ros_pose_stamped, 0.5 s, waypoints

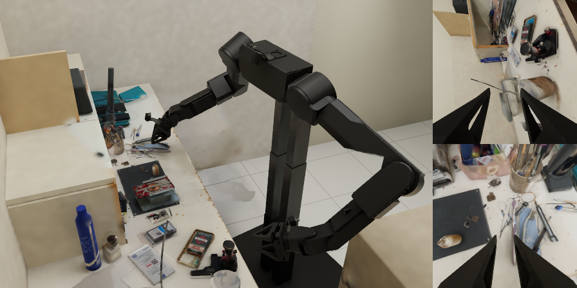R 354 -526 91, 55 -27 -79, -44 -90 0, 30. L 392 333 215, 60 -72 -34, -21 26 -94, 54. Base. Camera 1023 1108 1261, -43 -70 -56, -85 52 0
right_pose: {position: {x: 0.3537, y: -0.5262, z: 0.0908}, orientation: {x: 0.920, y: -0.215, z: 0.319, w: 0.075}}
right_gripper: {position: 0.0303}
left_pose: {position: {x: 0.3921, y: 0.3329, z: 0.2146}, orientation: {x: -0.277, y: 0.769, z: -0.542, w: 0.196}}
left_gripper: {position: 0.0538}
base: {forward: 0.0000, left: 0.0000, turn_left: 0.000}

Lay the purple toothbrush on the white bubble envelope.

right_pose: {position: {x: 0.3480, y: -0.5502, z: 0.0694}, orientation: {x: 0.919, y: -0.226, z: 0.312, w: 0.078}}
right_gripper: {position: 0.0307}
left_pose: {position: {x: 0.3920, y: 0.3329, z: 0.2146}, orientation: {x: -0.277, y: 0.769, z: -0.542, w: 0.195}}
